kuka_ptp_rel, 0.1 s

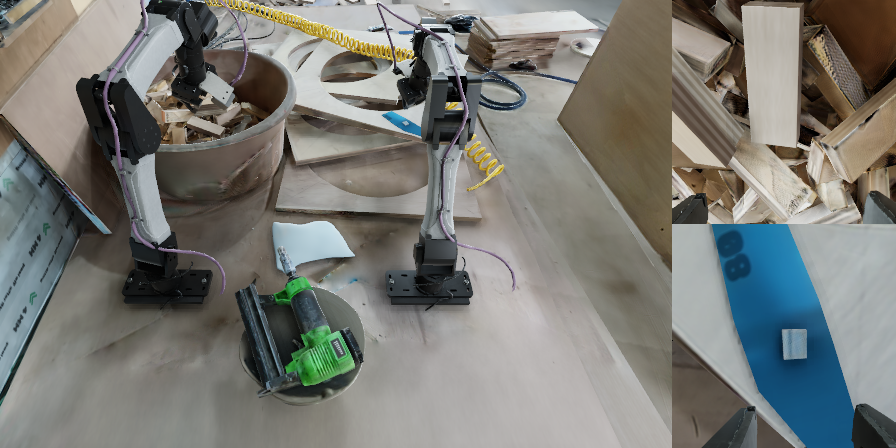R joints -1 126 126 -68 -3 -26, 508 -307 190, 38 4 -93, 42 -90 13, 32. L joints -14 108 120 -87 -17 93, 391 264 272, 31 23 -92, -93 29 -24, 53. Camera -442 -95 793, 63 1 -77, 1 -100 0

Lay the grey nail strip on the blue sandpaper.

R: PTP_REL {A1 -0.05, A2 -2.19, A3 -2.28, A4 0.74, A5 -0.07, A6 -0.02}
R: GRIP(32.4)
L: PTP_REL {A1 -0.08, A2 -2.10, A3 -1.13, A4 0.23, A5 -0.11, A6 0.06}
L: GRIP(54.4)
